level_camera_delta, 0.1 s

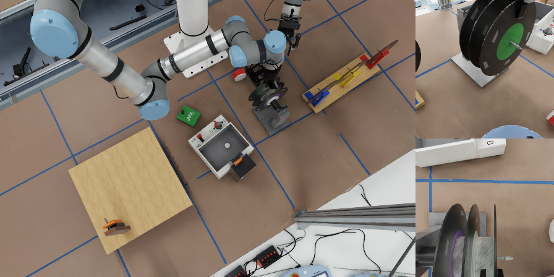R 256 1228 575, 8 100 0, -52 4 85, 15. L 341 1293 763, -12 74 -66, -98 0 18, 75. Camera 1445, 0 97 26, 100 0 0

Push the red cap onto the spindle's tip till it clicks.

R500496500500500500501 L495501500501499500501
